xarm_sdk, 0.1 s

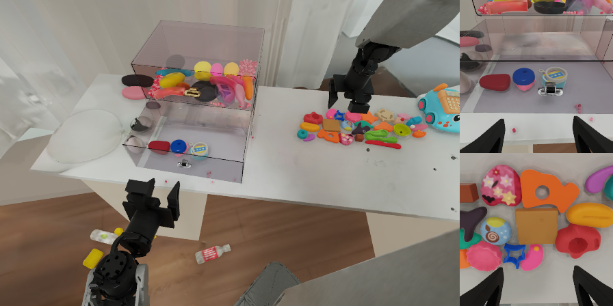R 320 -613 91, 4 -4 -100, 79 62 1, 63. L 473 -56 102, 57 -79 -25, -81 -58 0, 61. Base. Head -45 55. Camera 186 4 597, 41 -39 -82, -70 -71 0
right.set_servo_cartesian([319.6, -613.0, 90.6, 179.7, 3.0, 128.0])
right.set_gripper_position(598)
left.set_servo_cartesian([473.4, -55.8, 102.0, 179.0, -75.6, -53.3])
left.set_gripper_position(580)
base.move(0.0, 0.0, 0.0)
head.move(-44.9, 55.2)

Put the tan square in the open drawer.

right.set_servo_cartesian([314.2, -609.5, 76.4, 179.8, 2.2, 127.9])
right.set_gripper_position(610)
left.set_servo_cartesian([473.4, -55.8, 102.0, 179.2, -75.5, -53.5])
left.set_gripper_position(592)
head.move(-44.8, 55.2)
